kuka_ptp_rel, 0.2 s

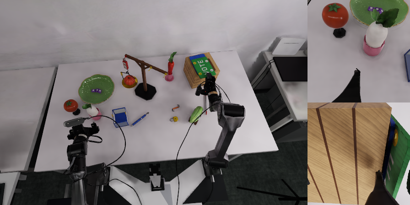R joints -13 115 -48 -9 -60 -86, 506 -368 148, 100 -6 -5, 5 0 100, 33. L joints 11 35 -32 4 42 -6, 208 342 204, 73 17 -66, 22 -98 -1, 76. Camera -148 1 1034, 49 -1 -87, -7 -100 -3

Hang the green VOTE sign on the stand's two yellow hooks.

R: PTP_REL {A1 0.06, A2 0.29, A3 -0.58, A4 0.03, A5 0.29, A6 0.01}
R: GRIP(31.7)
L: GRIP(76.9)
